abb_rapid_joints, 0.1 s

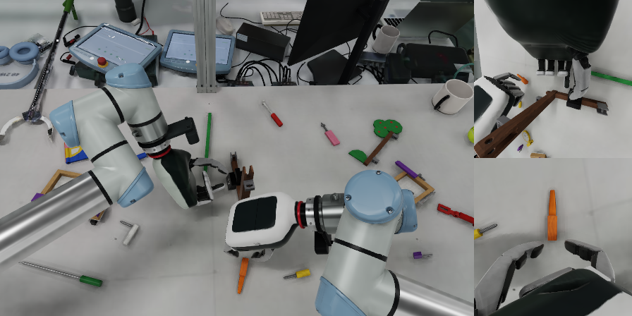R joints 34 -58 110 -215 -112 -135, 373 -77 54, -14 3 -99, 25 97 -1, 31, tips 26 107 204, 30 151 206, 11 102 144, -14 105 142, -31 108 141. L joints -43 -142 -69 -91 213 -198, 581 -30 60, 18 -90 -39, -62 20 -76, 30, tips -29 99 211, -32 142 212, -15 98 148, 10 103 143, 26 109 141. Camera 189 -13 804, 52 -6 -85, -5 -100 4
T_ROB_R: MoveAbsJ [34.1,-58.2,109.6,-215.0,-111.8,-135.5], vmax, fine, tool0;
T_ROB_R: g_MoveTo 31.0;
T_ROB_R: Set_thumb [26.0,107.3,204.1];
T_ROB_R: Set_index [29.7,150.7,206.1];
T_ROB_R: Set_middle [11.0,102.3,144.2];
T_ROB_R: Set_ring [-14.0,104.6,142.1];
T_ROB_R: Set_little [-31.4,107.9,141.2];
T_ROB_L: MoveAbsJ [-43.3,-142.2,-69.4,-91.0,212.9,-198.4], vmax, fine, tool0;
T_ROB_L: g_MoveTo 29.7;
T_ROB_L: Set_thumb [-29.2,98.8,210.7];
T_ROB_L: Set_index [-31.9,142.1,212.3];
T_ROB_L: Set_middle [-14.5,97.9,147.9];
T_ROB_L: Set_ring [9.8,103.3,143.3];
T_ROB_L: Set_little [26.4,108.6,140.5];

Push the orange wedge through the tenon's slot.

T_ROB_R: MoveAbsJ [33.1,-59.6,108.0,-211.7,-110.8,-135.4], vmax, fine, tool0;
T_ROB_R: g_MoveTo 29.8;
T_ROB_R: Set_thumb [25.8,107.7,203.9];
T_ROB_R: Set_index [29.6,150.1,205.9];
T_ROB_L: g_MoveTo 36.1;
T_ROB_L: Set_thumb [-28.9,99.7,210.2];
T_ROB_L: Set_index [-31.8,142.0,212.2];
T_ROB_L: Set_ring [9.7,103.3,143.1];
